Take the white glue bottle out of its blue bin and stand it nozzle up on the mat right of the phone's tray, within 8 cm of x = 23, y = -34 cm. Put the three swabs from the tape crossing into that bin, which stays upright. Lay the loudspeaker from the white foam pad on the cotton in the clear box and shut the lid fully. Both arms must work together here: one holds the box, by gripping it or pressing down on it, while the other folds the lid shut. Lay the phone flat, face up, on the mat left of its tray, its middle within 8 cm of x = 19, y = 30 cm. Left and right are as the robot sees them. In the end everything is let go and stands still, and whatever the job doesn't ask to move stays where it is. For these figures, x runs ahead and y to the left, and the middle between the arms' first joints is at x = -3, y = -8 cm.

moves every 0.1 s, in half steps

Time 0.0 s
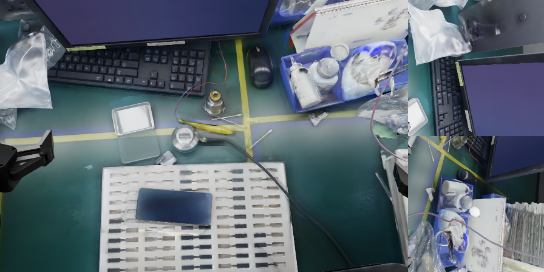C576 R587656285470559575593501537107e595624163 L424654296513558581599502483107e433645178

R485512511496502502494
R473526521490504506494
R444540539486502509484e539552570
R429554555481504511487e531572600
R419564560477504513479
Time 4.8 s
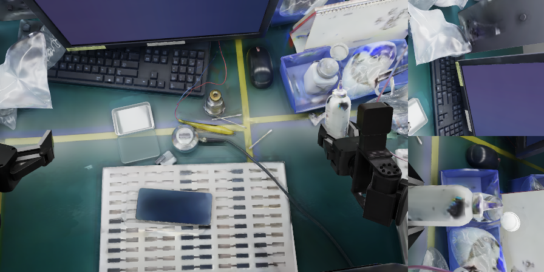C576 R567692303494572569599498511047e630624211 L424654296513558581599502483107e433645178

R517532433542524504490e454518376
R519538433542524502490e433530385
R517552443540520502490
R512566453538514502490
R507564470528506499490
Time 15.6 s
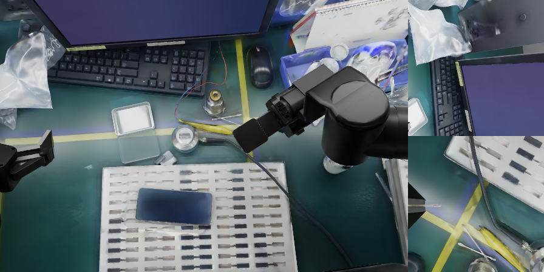C576 R540697307497600508447492584003e613614269 L424654296513558581599502483107e433645178

R560492533512524507498
R578488544518532509498
R594490549520536509498
R598494551520538509498
R570520539512526507498
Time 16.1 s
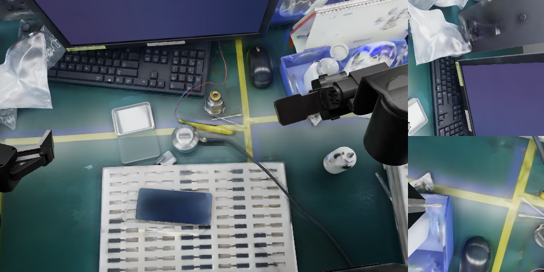C576 R559695319494597525473474593003e623612260 L424654296513558581599502483107e433645178

R537544528506514504498
R513550515502506502498
R504544508
R500524504498500500514
R500510500498502500508e494512496
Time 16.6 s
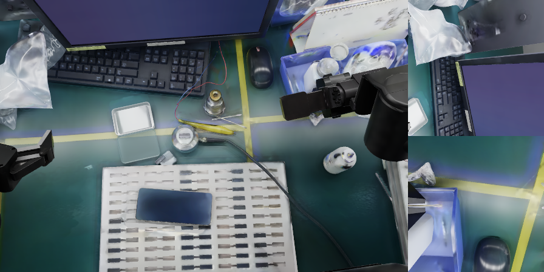C576 R562704323493596527477472593008e623615259 L424654296513558581599502483107e433645178

R500502498500500500505e498510494
hold
hold
hold
hold
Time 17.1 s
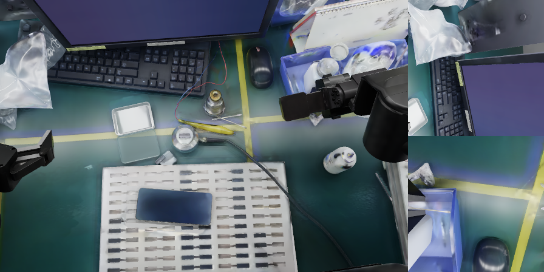C576 R562704323493596527477472593011e622616258 L424654296513558581599502483107e433645178

hold
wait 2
R500480494
R502458490
R467442480494514500500
R431438475490526502500
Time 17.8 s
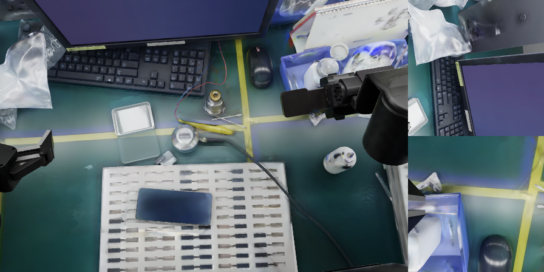C576 R560696319497597523485476596011e620616259 L424654296513558581599502483107e433645178

R375464470486534505505
R361494473482544503505
R349510469480546505508
R355512469478546503506
R376548462476548505505e311612443
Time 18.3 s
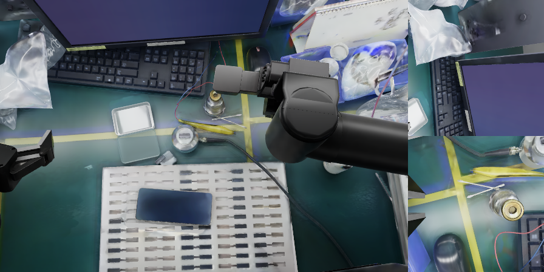C576 R532694315501599512517488598019e591631267 L424654296513558581599502483107e433645178

R378574456474552505500e305596433
R414586456476540503500e351568435
R470576467484520501500
R506534496496508500500
R496510494
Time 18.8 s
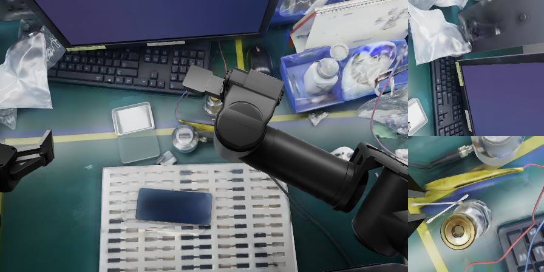C576 R520708310501600500538499592020e567644257 L424654296513558581599502483107e433645178

R496500500
hold
hold
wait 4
R498504500500498500492
R496508500500496500492
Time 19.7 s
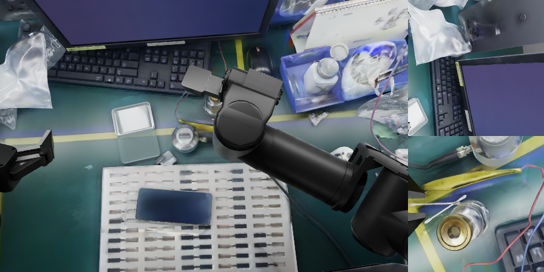C576 R519708310500600500537500593017e567644256 L424654296513558581599502483107e433645178

R494510498500496500494
R496506496
R498508496
R498510498
R500512498
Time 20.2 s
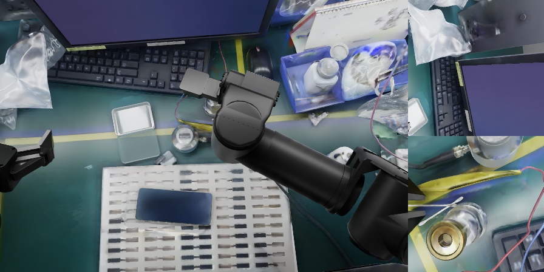C576 R518710310500600501536499593013e566644255 L424654296513558581599502483107e433645178

R500508498
R500510498
R500510498
R500508496
R500506498
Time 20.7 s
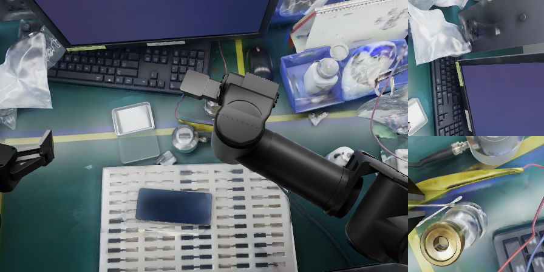C576 R518712310500600501536499593013e565645254 L424654296513558581599502483107e433645178

R500508498
R500510498
R500500500
R500500500500500500500
hold
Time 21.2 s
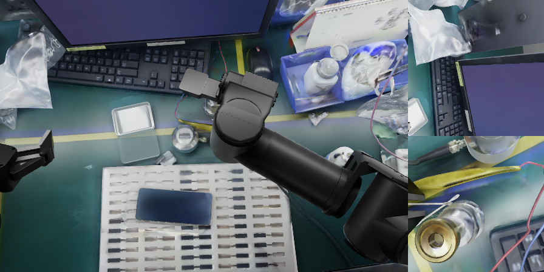C576 R518712311500600501536499593013e564645254 L424654296513558581599502483107e433645178

hold
R500500498500500500487
R500500498500500500487
R500500498500500500494
hold
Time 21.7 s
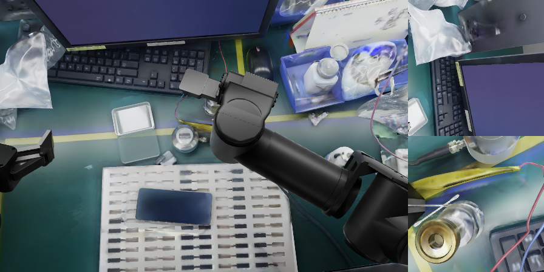C576 R518712310500600501536499593003e565645255 L424654296513558581599502483107e433645178

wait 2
R504480498
R504462496
R527442511506490498498
R549432518510480498498
R555448521510480496498
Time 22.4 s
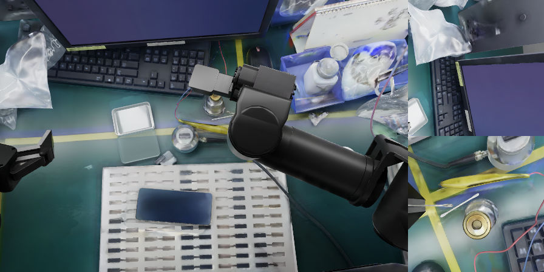C576 R524701311500600504529496596003e575642259 L424654296513558581599502483107e433645178

R543464518510482498498
R522482509506490498498
R508494502
hold
hold
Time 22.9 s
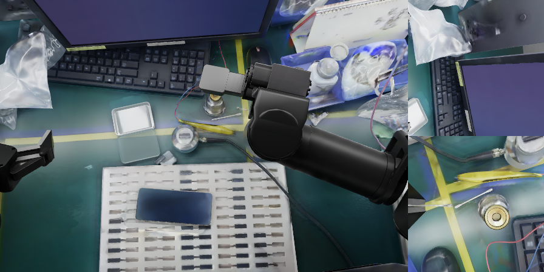C576 R529698312501600507523493597003e584641259 L424654296513558581599502483107e433645178

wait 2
R522496507504492500498
R545494512508484500498
R587492518514474499498
R611490521520464497498
R633488524524458495498
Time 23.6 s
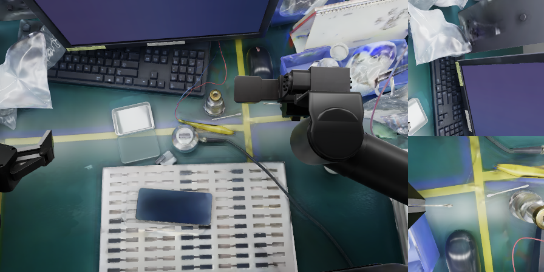C576 R546695317499598520498480598003e601638252 L424654296513558581599502483107e433645178

R635488524524456495498
R605514523518468497498
R573538522510480496498
R535552514502492498498
R517548513
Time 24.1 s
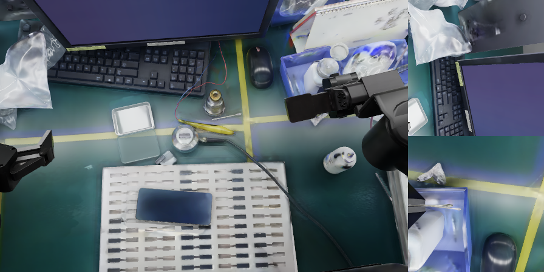C576 R565701323496595531477469592003e620631242 L424654296513558581599502483107e433645178

R500528504500500500514
R498510498500500500508
R500502500500500500505
hold
hold
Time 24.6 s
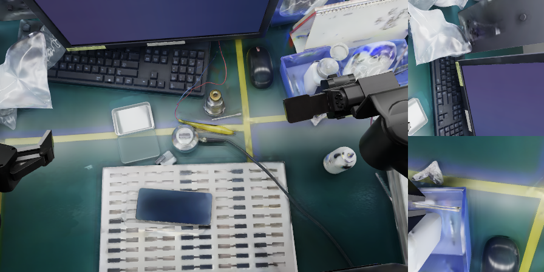C576 R565704324496595531477469592011e619631242 L424654296513558581599502483107e433645178

hold
hold
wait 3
R500478494
R503454488
R463442484494500500500
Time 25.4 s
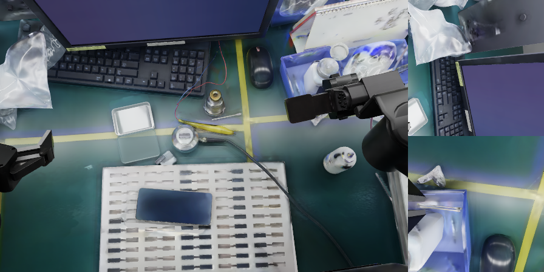C576 R564699321497596529478471593011e618631243 L424654296513558581599502483107e433645178

R423442480488502499500
R371468484484500501505
R354494489480500499505
R346508489476500497508
R350506493478502497506
